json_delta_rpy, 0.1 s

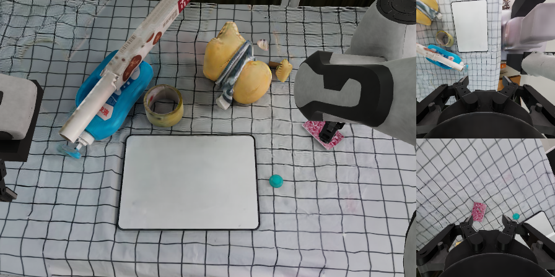R 534 -282 117, -1 0 -100, -84 55 1, 74. L 332 245 323, 2 0 -100, -100 0 -2, 85. Camera 118 -39 869, 44 2 -90, 5 -100 0

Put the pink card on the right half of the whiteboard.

{"right": {"position": {"x": 3.6, "y": -0.5, "z": -7.4}, "rotation": {"roll": 0.1, "pitch": 0.1, "yaw": -0.7}}}
